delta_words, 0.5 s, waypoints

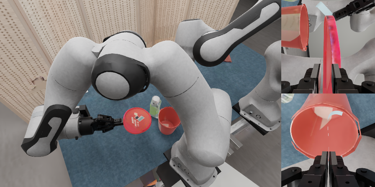R 155 584 399, -7 90 -43, 100 6 -4, 2. L -94 611 304, 99 3 15, 3 -100 1, 12. Camera 793, 0 80 60, 100 0 0

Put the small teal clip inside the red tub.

R left 9 up 3 near 29 tipnear 4 cw 5 tipright 1 close 2 L right 0 close 12
